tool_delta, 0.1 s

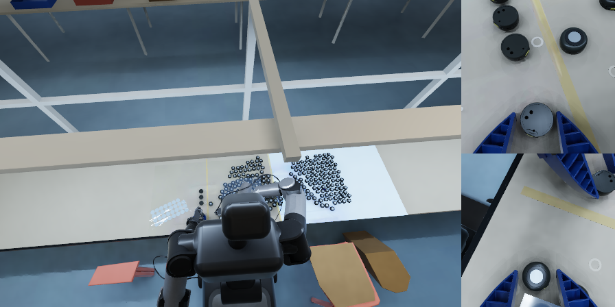R -72 1392 312, -50 83 -26, -47 0 88, 36. L -210 1406 322, 13 73 67, 98 0 -20, 37. Camera 1420, -1 87 49, 100 1 0

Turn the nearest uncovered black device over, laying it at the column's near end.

R496499508500500500501 L503500497499500497506
